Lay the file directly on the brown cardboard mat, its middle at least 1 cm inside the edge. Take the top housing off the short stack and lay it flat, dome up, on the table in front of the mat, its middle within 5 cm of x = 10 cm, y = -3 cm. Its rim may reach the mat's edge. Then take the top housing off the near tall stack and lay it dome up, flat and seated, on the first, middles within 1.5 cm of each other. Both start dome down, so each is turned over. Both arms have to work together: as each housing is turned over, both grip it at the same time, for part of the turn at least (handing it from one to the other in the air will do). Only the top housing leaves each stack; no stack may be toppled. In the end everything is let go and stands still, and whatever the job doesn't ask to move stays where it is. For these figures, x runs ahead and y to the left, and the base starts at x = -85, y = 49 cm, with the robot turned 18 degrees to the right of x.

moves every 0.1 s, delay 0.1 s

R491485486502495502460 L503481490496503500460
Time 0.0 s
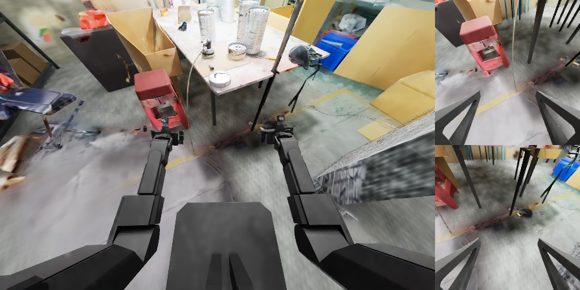C559 R569633353506554584599488500099e578609235 L434633353489554583599516503099e430608235

R482471470503489503460 L502458481494507500460
R481459460505487503469 L504436480497509500460
R483461458504488503490 L498436479497508502463
R480457462505488503500 L500436479497508501478
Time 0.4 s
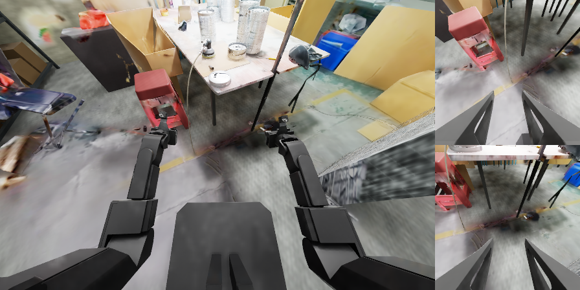C559 R562623343492552585599492514054e582608227 L439622345498566575599513491042e426607233

R479455463506487503500 L500438478497508501493
R480457461506487503500 L499437480498508501500
R482459460505487503500 L500438480497508501500
R482459461504488503500 L500435482498508502500
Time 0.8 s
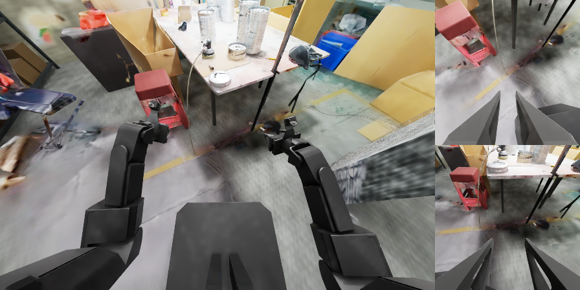C559 R552607329473546585595497532054e588605216 L442604333508576565597509478027e417602234

R483457462505488502500 L501436481498508502500e428452528
R480457461505487503500 L501438479497507501500e392412534
R481459460505487503500 L496442475496511509500
R481459461505488503500 L502442474496512507500
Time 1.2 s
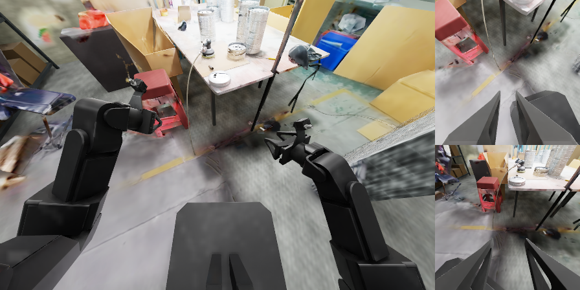C559 R544591314455540580587499549054e594601209 L443582325517581556595503468027e393583245

R481460461505488503500 L510446474495511502500e454405528
R479459460505487503500 L507447474495511504500e466408520
R480460460504487503500 L500445475496509504500
R488474475503492502500 L500466486500505502500
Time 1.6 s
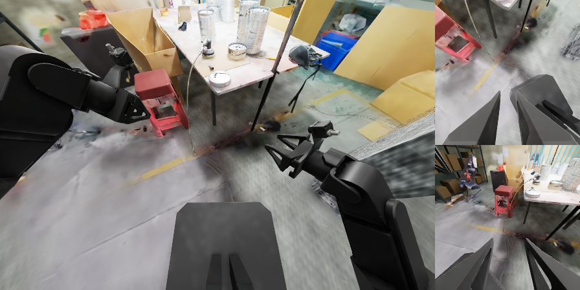C559 R536576299440533573577500564054e599597205 L447562315524587542589498454027e374548256

R497490490502498500500 L498487496503501502500e495481499
R501502497 L499502497e498493498
R502503498 L497499497
R502503499 L497496498
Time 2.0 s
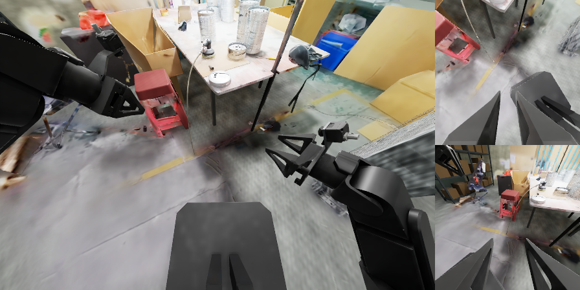C559 R534571295436530571574499567054e601596204 L447557313524588542587499451027e371539257

R502503499 L497497498
R501502499 L498497499
R501502499 L500498500
hold
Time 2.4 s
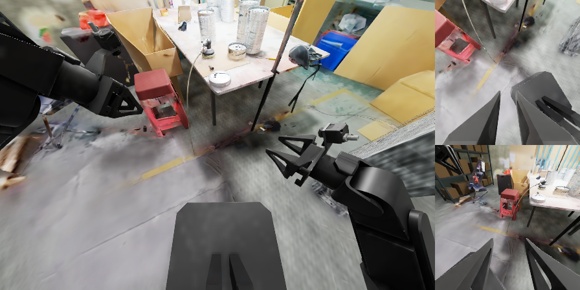C559 R534571295436530571574500567054e601596204 L447556312523588542587500451027e371538257

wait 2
B505499500
B510498498
B515497497
B518496497
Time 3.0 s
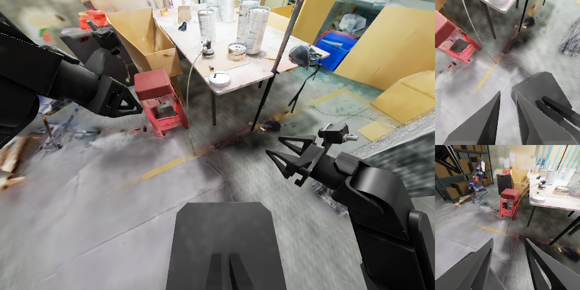C559 R534572295436531571574500567054e601596204 L447556313523587542587500451027e371538257

B520495497
B520495496
B520495496
B520494496
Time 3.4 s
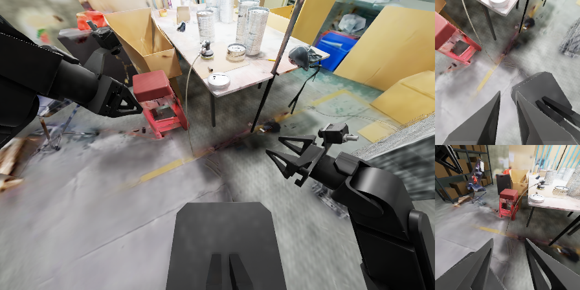C559 R538571291437531571575500566054e604595199 L451556309524587542587500450027e375538255

B520494496
B520494496
B520495496
B520495496
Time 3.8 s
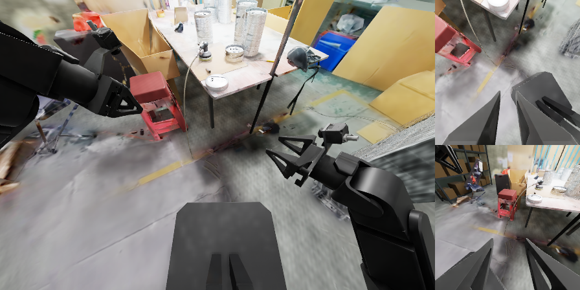C559 R537569293436531570574500567054e605593202 L450553310523587543588500452027e374535254

B520495496
B520495496
B520494496
B520494496
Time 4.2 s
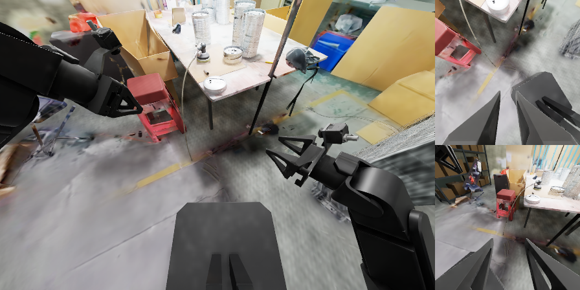C559 R535571292436531571574500567054e602595201 L447555309523587543587500451027e372537254

B520494496
B520494496
B520495496
B520495496
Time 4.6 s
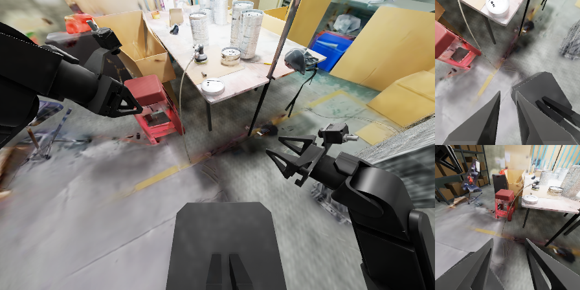C559 R537571292436531571574500567054e604595201 L450556310523587542587500451027e374538255

B520495496
B520495496
B520495496
B520494496
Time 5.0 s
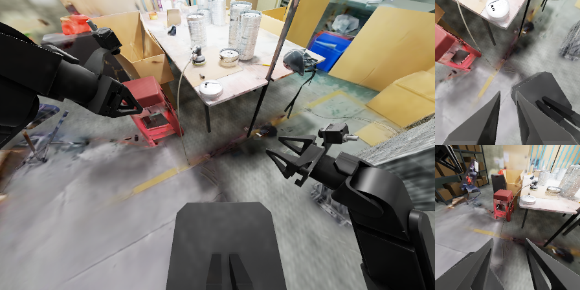C559 R532566294436531571574500567054e600590203 L445550311523587543587500451027e369532256

B520494496
B520494496
B520495496
B520495496
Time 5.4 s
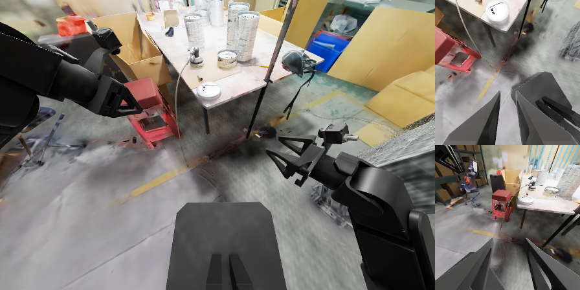C559 R534567296436531570574500568054e602591205 L446552313523587543588500452027e371534257

B520495496
B520495496
B520494496
B520494496
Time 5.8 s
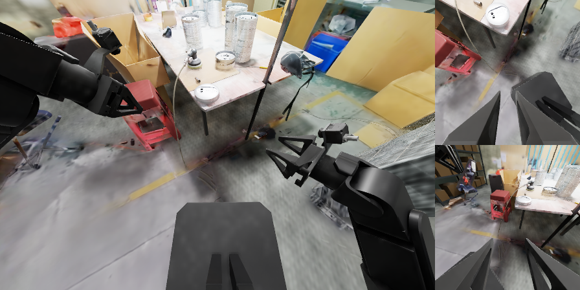C560 R535572289437531571575500566054e601596198 L448557308524587542587500451027e372538253

B520494496
B520495496
B520495496
B520495496
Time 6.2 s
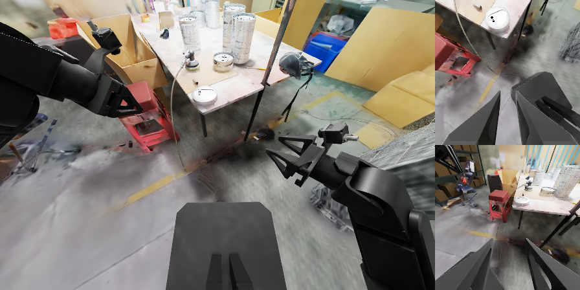C559 R536571297436531571574500567054e603595206 L449556315523587542587500451027e373537259

B520495496
B520494496
B520494496
B520494496
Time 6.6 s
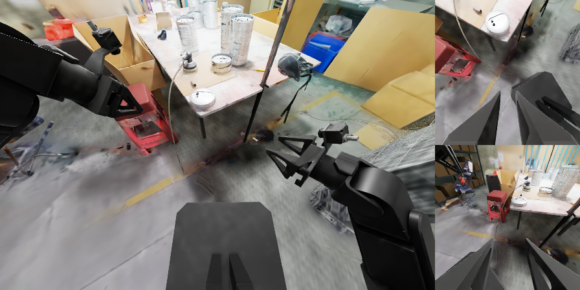C559 R535571292437531571575500566054e601595200 L448555311524587542587500450027e371537256

B520495496
B520495496
B520495496
B520495496
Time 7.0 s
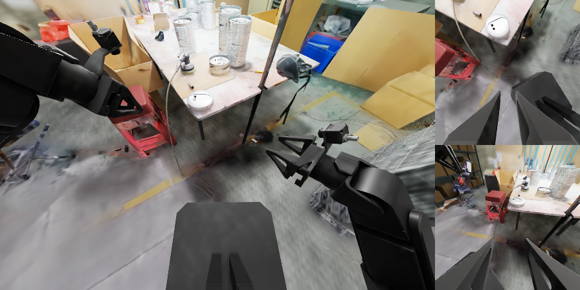C558 R536573294436531571574500567054e604597203 L449558311523587542587500451027e373539256

B520495496
B520495496
B520494496
B520494496
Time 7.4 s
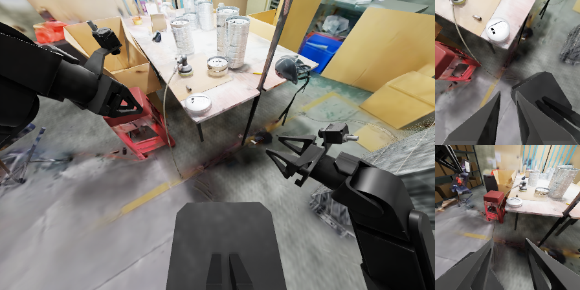C560 R539572295436531570574500567054e607596205 L452557313523587543588500452027e377538257

B520494496
B520495497
B520495496
B520495496
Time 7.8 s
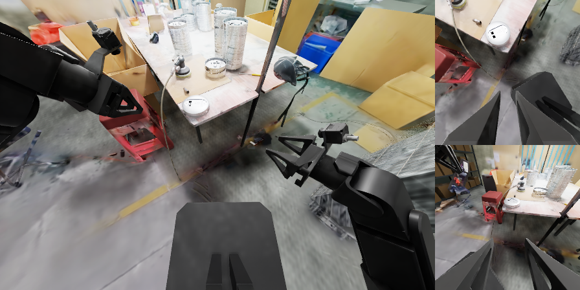C558 R539572293437531571575500567054e606596201 L452556311524587542587500451027e376538256

B520495496
B520495496
B520495496
B520494496
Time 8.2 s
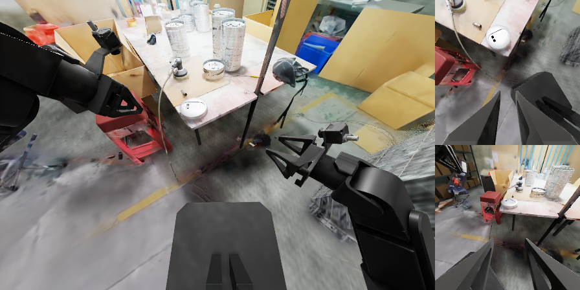C559 R534570294436531570574500567054e602594203 L447554311523587543588500452027e371536255

B520494496
B520494496
B520495496
B520495496
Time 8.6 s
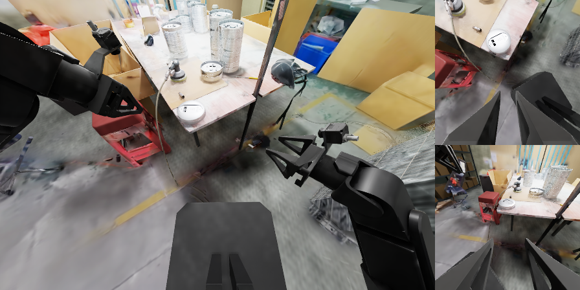C559 R535568291436531571574500567054e602592200 L448552309523587542587500451027e372534254

B520495496
B520495496
B520495496
B520495496
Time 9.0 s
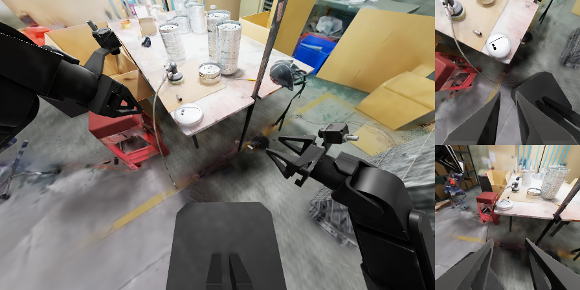C559 R535570291436531571574500567054e602594200 L447554309523587542587500451027e372536253

B520494496
B520494496
B520494496
B520495496
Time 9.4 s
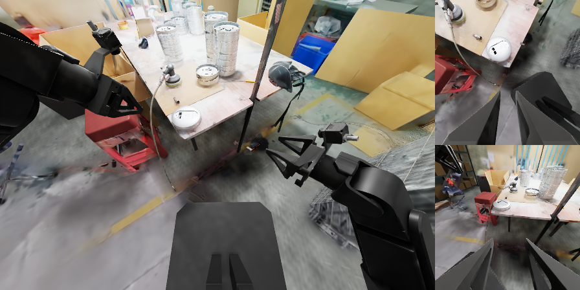C559 R537570289436531571574500567054e604594198 L450554307523587542587500451027e374536251

B520495496
B520495496
B520495496
B521495496
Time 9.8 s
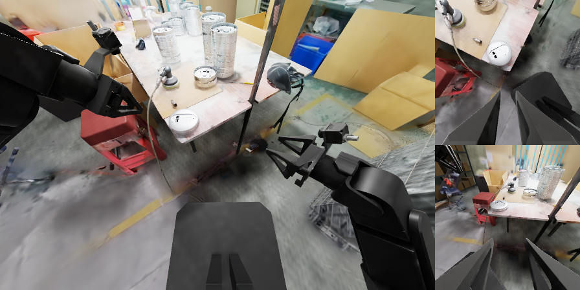C560 R536570292437531572575500566054e603594200 L450554311524587542587500450027e373536257

B521495496
B521495496
B520494497
B520494496
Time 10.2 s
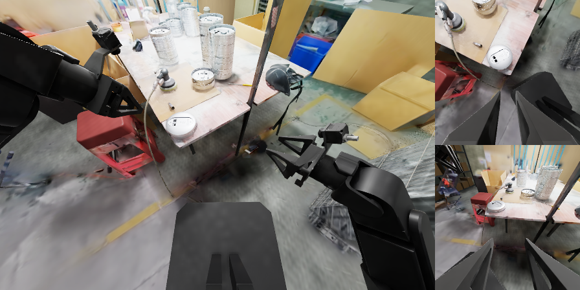C559 R538570293436531570574500567054e605594202 L450554310523587543588500452027e375536254

B520494496
B520495496
B520495496
B520495496
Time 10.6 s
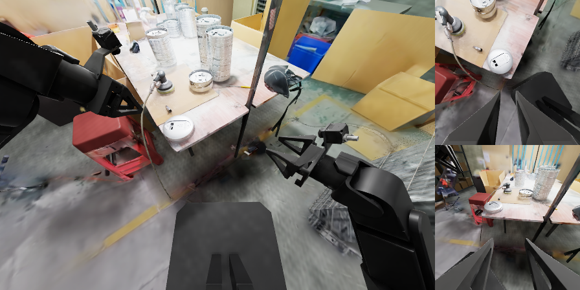C560 R536570296436531571574500567054e604595205 L449555314523587542587500451027e373537258

B520495496
B520495496
B520495496
B520495496
